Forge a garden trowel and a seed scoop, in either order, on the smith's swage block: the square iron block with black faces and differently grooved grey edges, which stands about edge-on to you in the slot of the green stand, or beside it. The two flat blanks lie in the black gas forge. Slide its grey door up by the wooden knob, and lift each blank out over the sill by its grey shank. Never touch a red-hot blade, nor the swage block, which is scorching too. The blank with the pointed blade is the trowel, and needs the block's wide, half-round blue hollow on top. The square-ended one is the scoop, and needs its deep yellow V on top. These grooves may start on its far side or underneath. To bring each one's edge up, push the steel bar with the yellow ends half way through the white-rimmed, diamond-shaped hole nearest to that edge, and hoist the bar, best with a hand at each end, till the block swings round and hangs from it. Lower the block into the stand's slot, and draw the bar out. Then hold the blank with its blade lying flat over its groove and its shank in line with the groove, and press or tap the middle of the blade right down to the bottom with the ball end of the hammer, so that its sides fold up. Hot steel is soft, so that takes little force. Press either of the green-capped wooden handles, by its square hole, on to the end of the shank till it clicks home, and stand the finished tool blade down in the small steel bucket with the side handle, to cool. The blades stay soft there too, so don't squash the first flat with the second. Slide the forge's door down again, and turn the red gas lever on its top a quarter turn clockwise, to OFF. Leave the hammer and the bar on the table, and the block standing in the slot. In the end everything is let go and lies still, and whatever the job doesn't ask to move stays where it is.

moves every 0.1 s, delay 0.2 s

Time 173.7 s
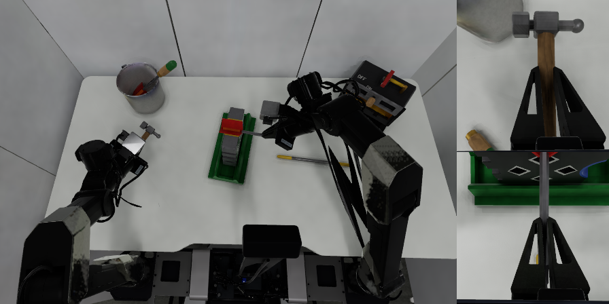C567 R523677338437577513521501598008 L434687338521555581579539453015

L473501500496488489490
L473502499496488490490
L473503499495487490490
L475504500495488490490
L483496505500493495490
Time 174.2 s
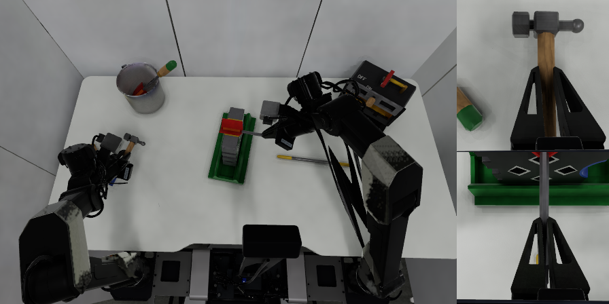C567 R523677338437577513521501598008 L422696333516567573593514467015

L486497506502494497490
L488499506503495497490
L487502506502495497490
L491497507503497499490
L494496509505498500490
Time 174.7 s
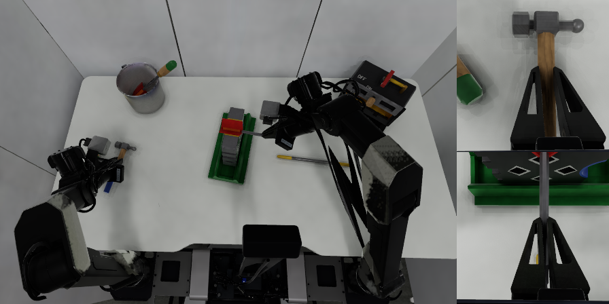C567 R523677338437577513521501598008 L416701330515573567598501478015

L495496510506499501490
L495496510506499501490
L496495509505499501490
L496495509505499501490
L496494509505500502490
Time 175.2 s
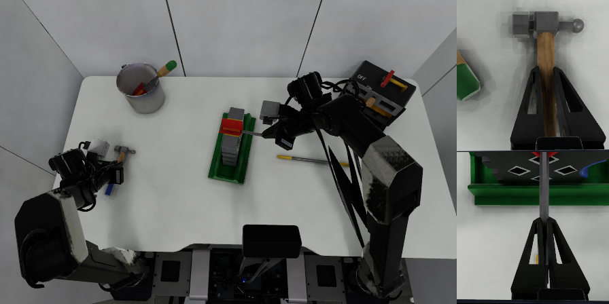C567 R523677338437577513521501598008 L414706329515574566598498481015

L496496508505500501490
L497498508505499501490
L497497507504499501490
L498496506
L498496505
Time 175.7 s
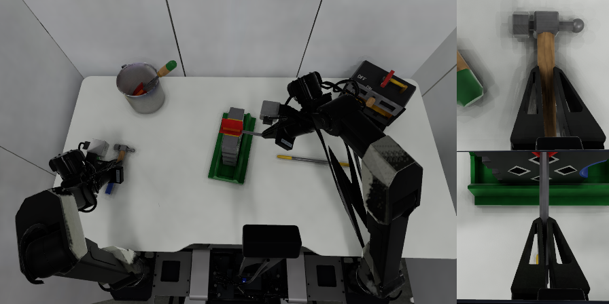C567 R523677338437577513521501598008 L414706331514571569598499481015

L498496505
L498496505
L498496505
L498496504
L498496503
L499496503
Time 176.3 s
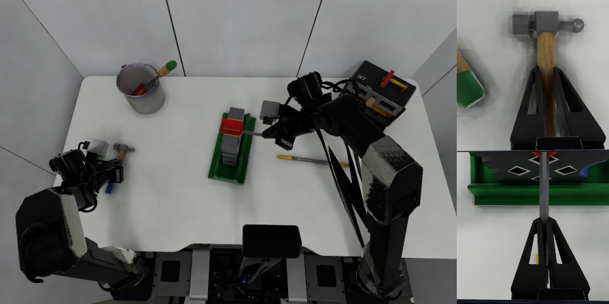C567 R523677338437577513521501598008 L413706331514571569598499481015

L499496503
L499497502
L499498501
hold
L500498501
hold
R500496500 L500499501500500501529
R500492500 L500500500500500501529
R499484500 L500496500500500500523
R499478501 L501494500500500500505
R498479502 L499485501499499500500
R498482502 L498478501498498500500
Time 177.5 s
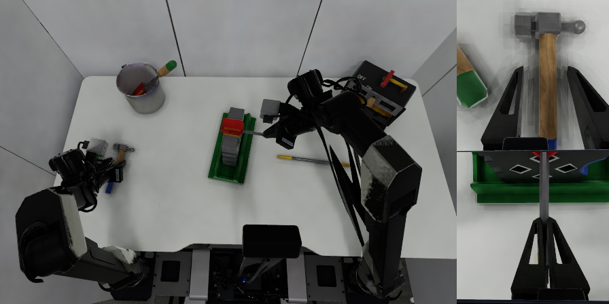C567 R524675337439578512521502598008 L413706332513571569598499482043

R499490501 L493477503496495500505
R499495501 L490480503493493500505
R499498500 L487489504489490499500
R499498500 L485495505487488498500
R499498500 L485500505486488498500
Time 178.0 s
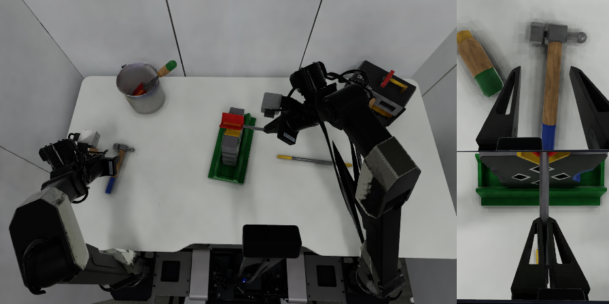C567 R524670338438578513521501598008 L409698332508577563600497492047

R499497500 L485502504486488498500
R499497500 L485501505486488498500
R499498499 L484501505485488498500
L485502505486489498500
L487503505488490498500
